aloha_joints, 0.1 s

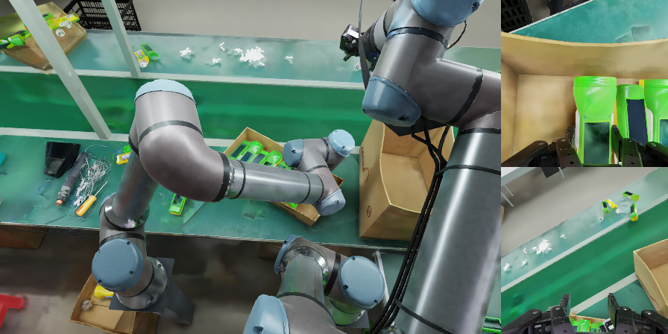R joints 69 -125 99 -103 -77 -165, 397 -249 553, 65 1 -76, -38 -87 -33, 49. L joints 19 -60 93 -111 -84 -40, 349 -191 42, 3 23 -97, 50 84 22, 47. Camera -176 -35 936, 57 3 -82, 7 -100 1
[0.339, -1.040, 1.625, -1.937, -1.468, -0.695, 0.54, 1.204, -2.174, 1.730, -1.803, -1.343, -2.887, 0.56]

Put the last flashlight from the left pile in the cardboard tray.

[0.332, -1.069, 1.594, -1.881, -1.470, -0.701, 0.53, 1.204, -2.174, 1.730, -1.803, -1.343, -2.887, 0.56]
